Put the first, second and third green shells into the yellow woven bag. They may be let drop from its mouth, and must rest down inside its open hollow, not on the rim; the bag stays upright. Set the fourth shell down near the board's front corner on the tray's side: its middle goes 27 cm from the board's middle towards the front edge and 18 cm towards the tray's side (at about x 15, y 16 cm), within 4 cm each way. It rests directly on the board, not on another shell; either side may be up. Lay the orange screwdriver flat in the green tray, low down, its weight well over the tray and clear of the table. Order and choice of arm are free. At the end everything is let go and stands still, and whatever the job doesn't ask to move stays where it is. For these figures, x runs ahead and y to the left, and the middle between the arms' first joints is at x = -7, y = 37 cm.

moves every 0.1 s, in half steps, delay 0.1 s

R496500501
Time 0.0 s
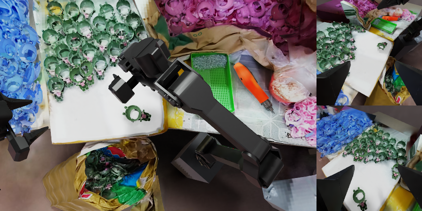C575 R478655322440561552566501575086 L421656286563563546560499420086

R485502505498496498500
R472506515497492493500
R457512522496488489500
R445520528495484487500
R434528531493480486500
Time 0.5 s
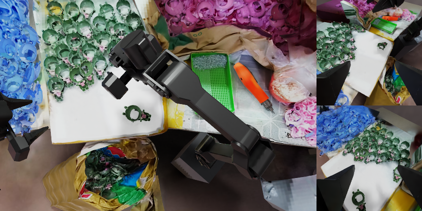C575 R470658327441567545560499580086 L421656286563563546560499420086

R428536534491478486500
R423546537489478483500
R423558539489478483500
R423568537489476485500
R426576534488476487500
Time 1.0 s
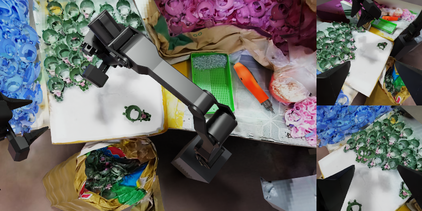C575 R451672336445579526544501590086 L421656286563563546560499420086

R430580531488476487500
R439584528488478489500
R447582522489480492500
R456576517491482494500
R465562511493486494500
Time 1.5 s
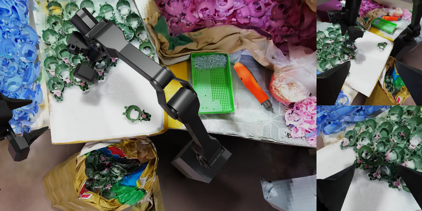C575 R437694342449586507527508596086 L421656286563563546560499420086

R476546507495490497500
R487526503496494497500
R495508503
hold
hold
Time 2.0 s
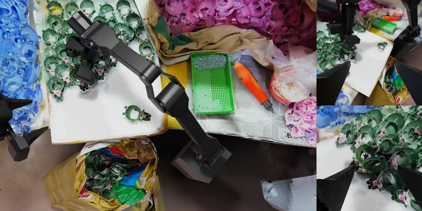C575 R434701343451587502523511597086 L421656286563563546560499420086

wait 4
R498506500 L495500497
R496514499498502500500 L489500492
R498518500 L487500491
R498516500 L489500492
R498514500 L489500492
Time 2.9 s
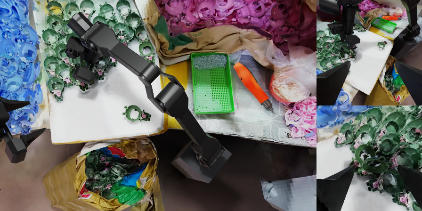C575 R434703343451587502523511597086 L419656285562563546560499420086

R496512499498502500500 L489500492
R498514498 L491500494
R498512500 L491500494
R498512500 L493502494
R496508499 L493498496
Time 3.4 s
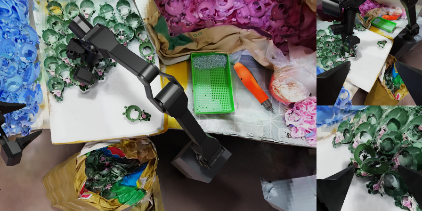C575 R433705343450587502524511596086 L417656283563563546560499420086

R498510500 L493500496
R496510499 L491500494
R496510499 L491500494
R494508499 L493498494
R494510499 L493500494
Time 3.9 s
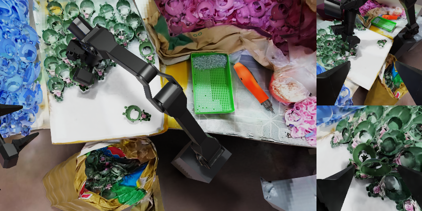C575 R432707343451587502524511596086 L415656282563563546560499420086

R494510501 L493500494
R496506499 L493500494
R498504500 L496500497
hold
hold
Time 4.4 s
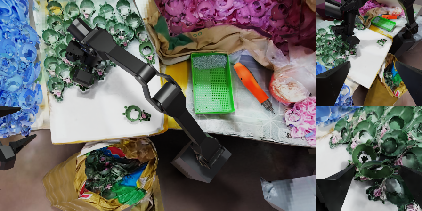C575 R431708343451587502524511596086 L414656281563563546560499420086

hold
R500502500500502502460
R500500498500502502460
R502500500500500500460
R500498500500500500460
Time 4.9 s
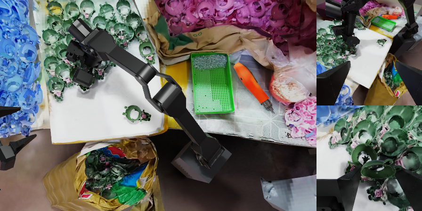C575 R432709343450587502525512596058 L414656281563563546560499420086

R498500500500500500460
R500500500500500500460
R505490497
R509480496
R511472494
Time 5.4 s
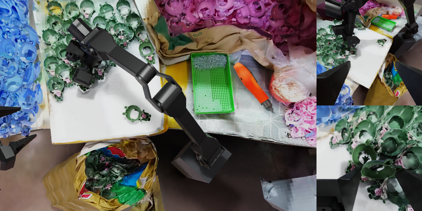C575 R432707343451587502525512596058 L414656281563563546560499420086

R511470494
R507480497
R507480497
R507476493
R505480495
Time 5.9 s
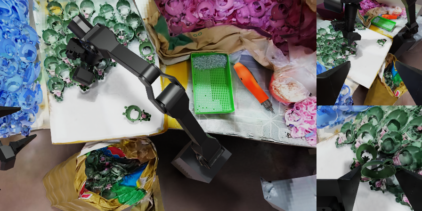C575 R434701342451587502525512596058 L414656281563563546560499420086

R505480495
R509478496
R507480497
R505478497
R509476494
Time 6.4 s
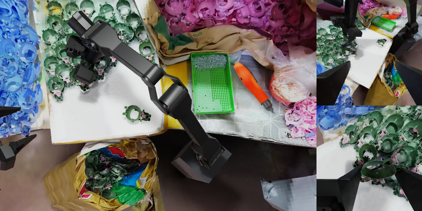C575 R436697341451587502525512596058 L414656281563563546560499420086

R507480495
R500490498
hold
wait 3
R498500489
R487502452499496496490
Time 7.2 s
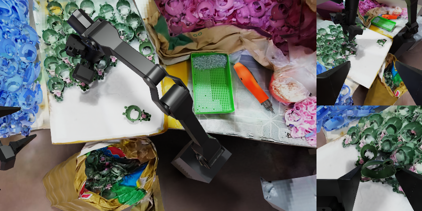C575 R437694340450587502525512596058 L414656281563563546560499420086

R478504399500490492490
R475508352500484490490
R486510321500482488490
R501514304503480484490
R523518298505480485490
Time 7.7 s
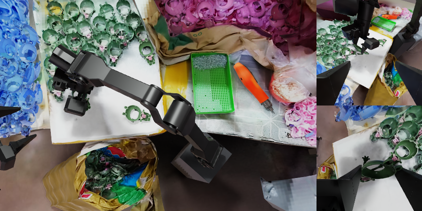C575 R432696303459591497512509599058 L414656281563563546560499420086

R546520305507478487490
R562524325508480489490
R571524353508482491490
R569522383507484493490
R558518418507488495490
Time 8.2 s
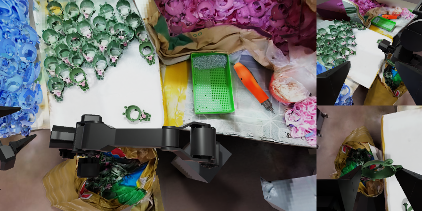C575 R447701262468595497495502600058 L414656281563563546560499420086

R536512452505492497490
R514506482502498498460
R502500498500500500460
R502498500500500500460
hold
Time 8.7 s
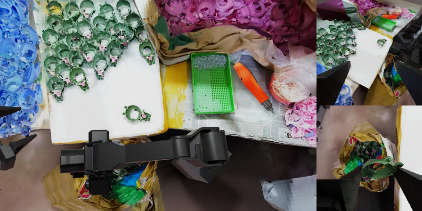C575 R451702256470595498492499600055 L414656281563563546560499420086

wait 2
R493518494
R475564485501496496490
R461620472502492490490
R463650464500492488490
R476644467500492490490
R490602478502494492490
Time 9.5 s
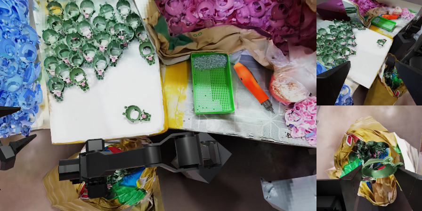C575 R444729250476597498486499599055 L414656281563563546560499420086

R498544491
R498508498
hold
hold
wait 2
R500498500500502500521
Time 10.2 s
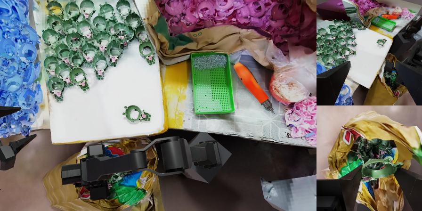C575 R444735249478597498485499599055 L414656281563563546560499420086

R502496500500500500521
R502488500500500500519
R500478500
R500484500
R500494500
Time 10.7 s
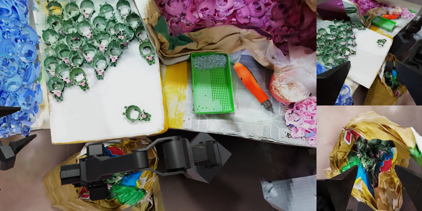C575 R444732249478597498486499599074 L414656281563563546560499420086

hold
hold
hold
R501484506500498502500
R510450522503492505500
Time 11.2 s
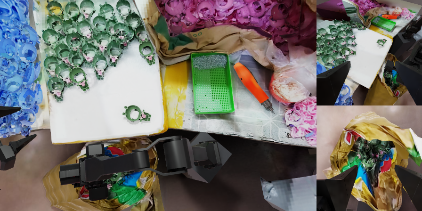C575 R444731249477597498486499599074 L414656281563563546560499420086

R521410537506484509500
R534394546508480512500
R538404543508482512500
R530436531507488507500
R516474511504494503500
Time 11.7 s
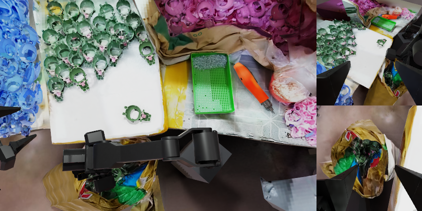C575 R450709259469595499472492596074 L414656281563563546560499420086

R504496503
hold
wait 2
R507500514501504496500
R530498555500514490500
R556492605500530482500
